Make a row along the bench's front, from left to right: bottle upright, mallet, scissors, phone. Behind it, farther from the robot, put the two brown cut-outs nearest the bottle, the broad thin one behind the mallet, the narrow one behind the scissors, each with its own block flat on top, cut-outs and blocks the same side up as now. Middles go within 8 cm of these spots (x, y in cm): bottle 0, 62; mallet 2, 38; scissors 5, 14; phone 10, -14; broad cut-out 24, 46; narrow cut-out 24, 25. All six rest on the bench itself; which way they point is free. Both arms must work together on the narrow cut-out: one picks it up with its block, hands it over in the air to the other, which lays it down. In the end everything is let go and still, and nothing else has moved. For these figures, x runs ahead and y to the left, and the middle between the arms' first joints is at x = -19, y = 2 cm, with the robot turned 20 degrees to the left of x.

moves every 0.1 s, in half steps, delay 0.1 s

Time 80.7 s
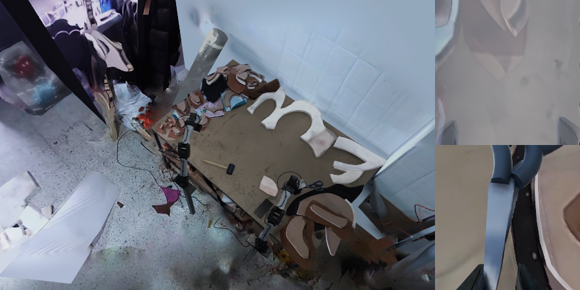C563 R662999455572566519528498404022 L446999598517591539592499461067

R504490507
R504490507
R503492506
R503492503
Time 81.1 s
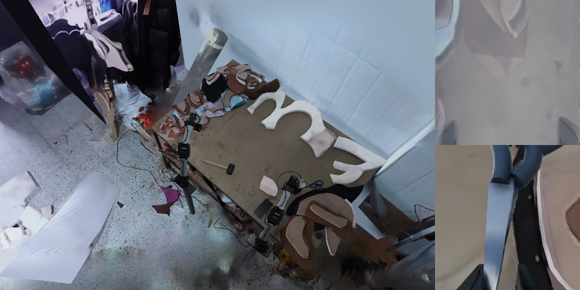C563 R662999456573566520528499404022 L446999599517590539592499461067

R503492503 L500504500
R503492503 L500504500
R503492503 L500504500
R503492503
R503492503
R503494503
R503494503
R503494503
R503496503
R501496501
R471496504500488500490 L504510483
R442496507500478500490 L507516464499500501490
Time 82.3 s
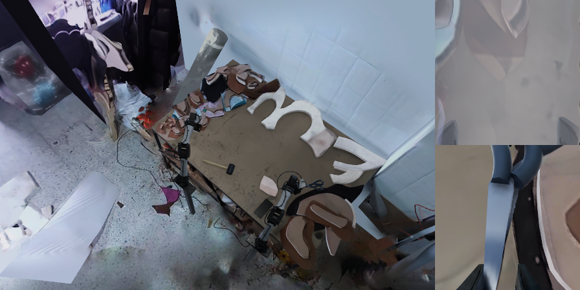C563 R662999456573565520527499404022 L446999599517590539592499461067

R436498507500476500490 L507518461
R422482509503470500490 L512506459500502500490
R421468515507466499490 L513494467
R415468510508464500490 L512496462
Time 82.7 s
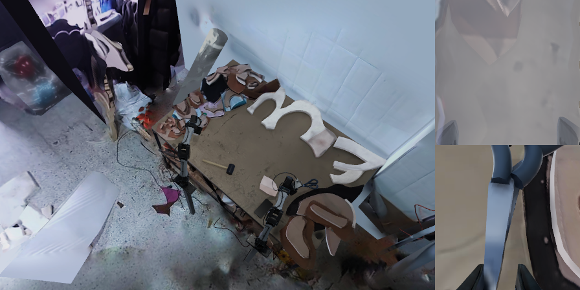C563 R652999457570566526538496407022 L447999592516592535592498461067

R406472513508460500490 L512502457503500500490
R404478514507458502490 L512504457
R403482515506458500490 L512508459
R404482514504458502490 L511512455503500500490
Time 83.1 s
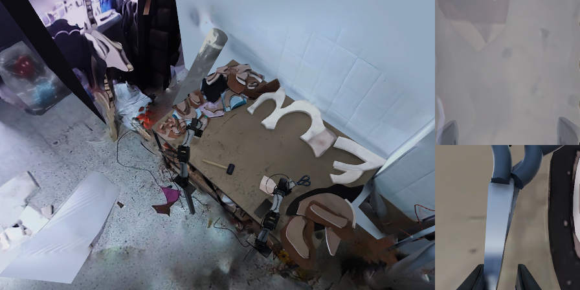C563 R636999458564566540556496417022 L449999584516592535592499461067

R402484514504458502490 L509512457
R402484511506458503490 L510510458503500500490
R432484508507470502490 L507504472
R430488507506470503490 L507506475
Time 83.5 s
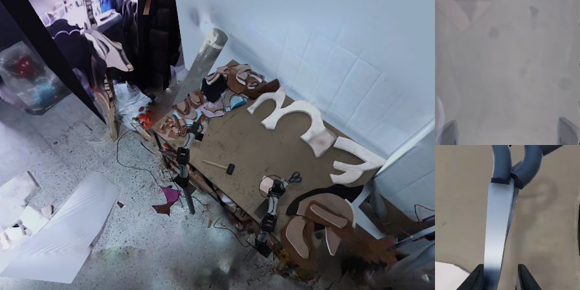C563 R623999459556567549569496427022 L450999578516593533592498460067

R423490505506470503490 L506510471
R406492501504464502490 L506516459501500501490
R419490503506470503490 L507512466
R422488503506470503490 L508510471
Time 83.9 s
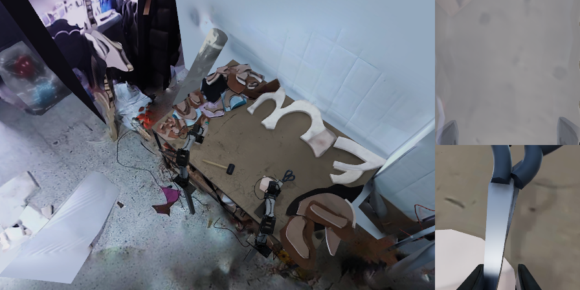C563 R612999460548567556578496437022 L451999573516593533592498460067

R422492501506470503490 L506514471
R410498496506466503490 L505520461501500501490
R421496496506470503490 L504514469
R422494498506472503490 L506516471
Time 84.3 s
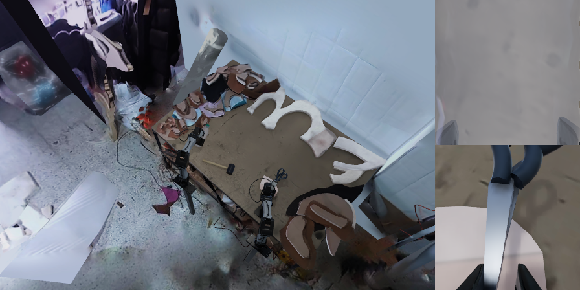C563 R600999459540567562586497449022 L452999568515593532592499460067

R421496496506474503490 L506518471
R407500493506470503490 L503524462500500500490
R423500492504474504490 L503518470
R424500491504476504490 L503518473
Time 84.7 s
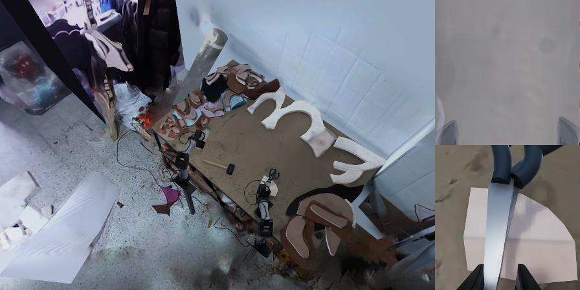C563 R588999459532567567592497460022 L453999563515594531591499459067

R424500488506476503490 L504520472
R413506485506476503490 L504526466501500501490
R426504487506478503490 L503520473
R430504485507480505490 L501520480
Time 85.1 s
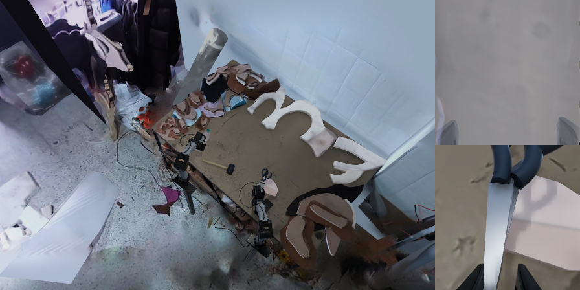C563 R575999457523568570596497471022 L454999558515594530591498459067

R431504484507482505490 L501520483
R417506481507480505490 L500524479501500501490
R430502485506484503490 L499520482
R433504486505486506490 L499518487
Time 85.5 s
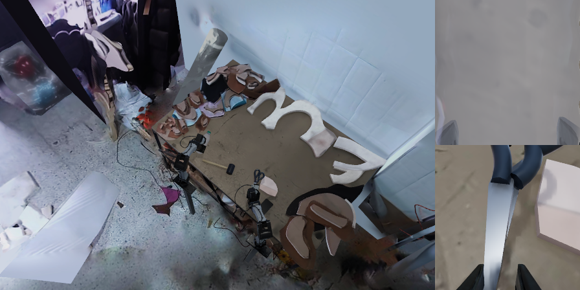C563 R563999454516568572598496482022 L454999555515594530591499459067

R436508483505488506490 L498518489
R426516478504486504490 L499520487
R437514481504486504490 L499518487
R440520482503486506490 L499516490
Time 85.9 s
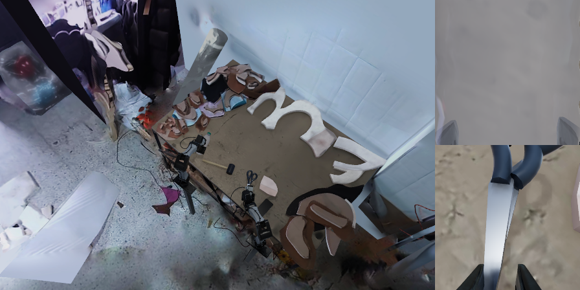C563 R551999452509567574600497491022 L454999554515594530591499459067

R441530483501486504490 L498516491501500501490
R432542478500484503490 L498520491
R441540480498486504490 L496518490
R450552481497486503490 L496522490
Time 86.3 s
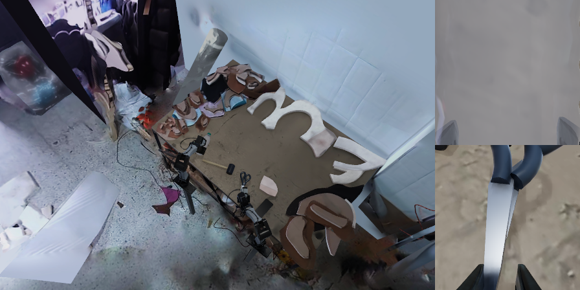C563 R541999449502567574600497500022 L455999554515594530591499459067

R457556485498488504490 L495522491
R453562484498486504490 L495524491
R465548486498488504490 L496520493
R478538490500492506490 L496524493
